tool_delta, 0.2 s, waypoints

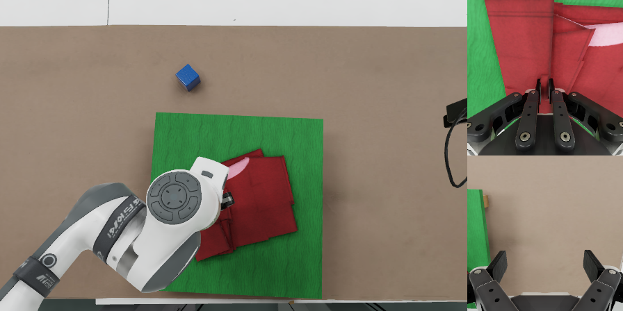R 406 515 122, 0 100 -3, 100 0 -1, 87. L -66 726 -44, 4 99 -12, 92 1 39, 14. Camera 863, -1 99 12, 100 1 0

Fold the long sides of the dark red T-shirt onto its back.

R498483514501502483485 L496485467499500499486
